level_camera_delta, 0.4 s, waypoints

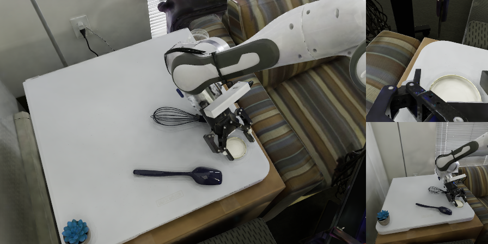R 169 853 369, 57 52 -64, -75 1 -66, 80. Camera 875, 0 88 48, 100 0 0

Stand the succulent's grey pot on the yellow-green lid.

R495494500500499502499
